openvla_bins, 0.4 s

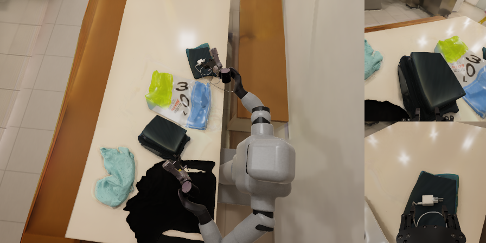R 174 -428 1474, -39 -57 73, 89 -44 14, 56. L -55 227 1246, -39 -47 79, 71 -70 -7, 32. Camera 1460, 0 -29 -96

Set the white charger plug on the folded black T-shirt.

127 128 129 128 128 127 206 128 128 128 128 128 128 112
